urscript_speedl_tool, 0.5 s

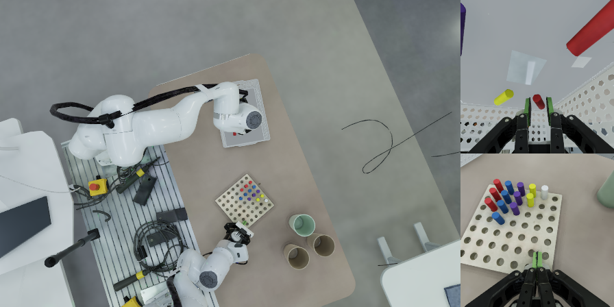R 59 1408 -119, 40 76 51, 79 0 -62, 0. L -4 1419 425, -27 87 42, -84 0 -54, 30. Camera 1437, 0 99 14, 100 0 0

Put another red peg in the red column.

speedl(in_tool([0.000, -0.002, 0.000, 0.00, 0.00, 0.00]), a=5) # right
rq_move(255) # right
speedl(in_tool([-0.008, 0.002, -0.037, -0.03, 0.09, 0.01]), a=5) # left
rq_move(254) # left
